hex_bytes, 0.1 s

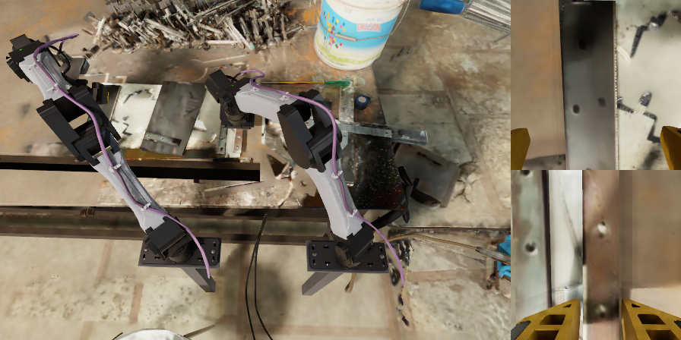R -43 797 609, 3 91 40, 100 -1 -5, 25. L -495 708 625, 3 92 40, 100 -3 -3, 92. Camera 803, 1 88 48, 100 -1 0

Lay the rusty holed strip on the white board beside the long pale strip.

7FF7FE805800800800FFF800800800800800800011
